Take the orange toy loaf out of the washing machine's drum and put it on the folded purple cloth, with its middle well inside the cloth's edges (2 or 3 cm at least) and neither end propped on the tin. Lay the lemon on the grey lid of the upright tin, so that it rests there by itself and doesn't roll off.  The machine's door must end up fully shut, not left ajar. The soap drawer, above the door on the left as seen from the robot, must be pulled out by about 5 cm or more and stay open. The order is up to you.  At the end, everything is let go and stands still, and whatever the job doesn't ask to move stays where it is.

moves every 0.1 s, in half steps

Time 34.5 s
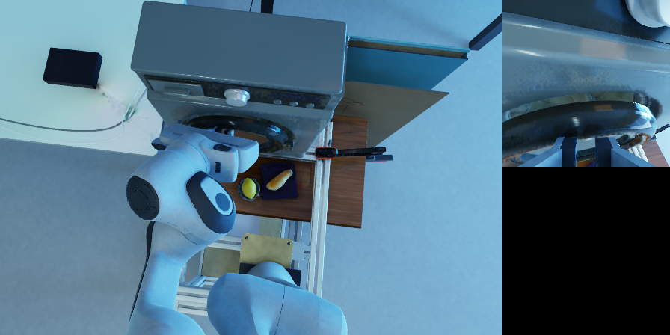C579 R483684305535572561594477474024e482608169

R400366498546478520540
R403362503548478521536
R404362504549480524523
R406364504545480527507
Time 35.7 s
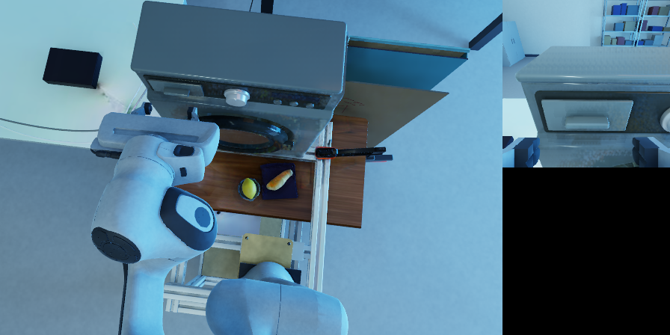C579 R461656308509551586599500489071e487615158

R500496491
R504502495
R503506497
R503506499
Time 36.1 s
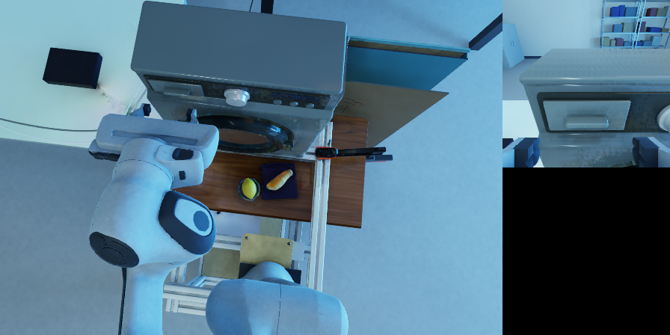C579 R461655307510550586599501488071e487616157

R502504501
hold
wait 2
R502510521
R505520539
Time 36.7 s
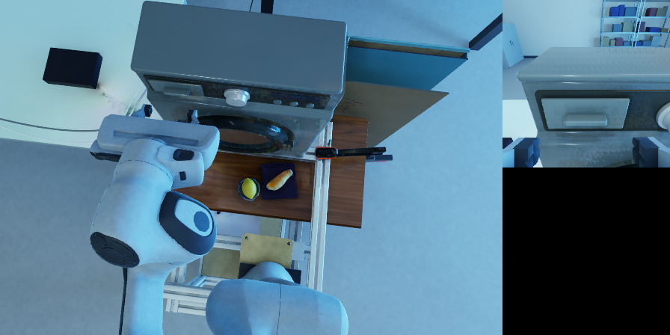C579 R462656307511550586599500488071e486616157

R506530555
R504538570
R500536564497498501495
R494528554495498502495
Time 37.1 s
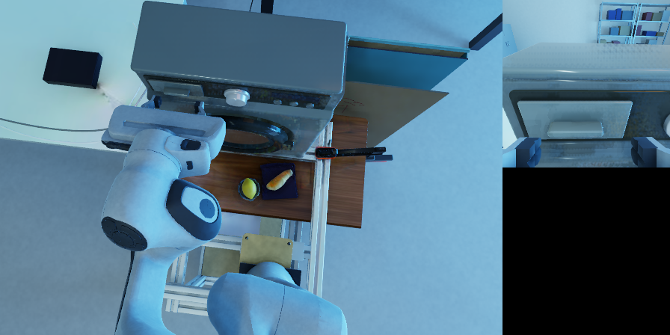C579 R465660313513548587599498486066e478615163

R487516540494496504495
R482506527496494505500
R500500500500500500500
hold
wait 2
